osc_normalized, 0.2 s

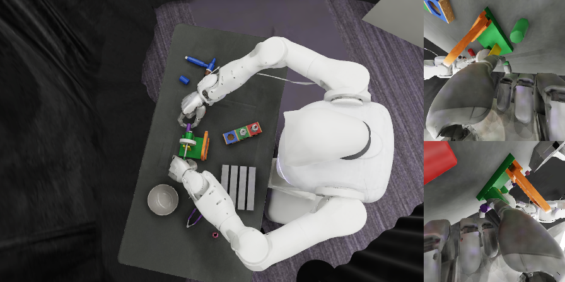R 549 -90 50, 1 71 -71, -100 2 1, 16, tips -47 -76 196, -47 -101 194, -28 -72 101, -7 -73 95, 13 -82 86. L 542 73 94, 1 -34 -94, 100 5 0, 5, tips -42 83 189, -43 95 189, -26 75 101, -7 77 96, 12 80 85. Camera 393 244 1402, 3 -20 -98, -99 -14 0

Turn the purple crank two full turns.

[0.029, 0.001, 0.022, 0.000, 0.000, 0.000, 0.84, 0.000, 0.000, 0.000, 0.000, 0.000, 0.000, 0.000, 0.000, 0.000, 0.000, 0.000, 0.000, 0.000, 0.000, 0.000, -0.001, -0.002, 0.000, 0.000, 0.000, 0.000, 1.00, 0.000, 0.000, 0.000, 0.000, 0.000, 0.000, 0.000, 0.000, 0.000, 0.000, 0.000, 0.000, 0.000, 0.000, 0.000]
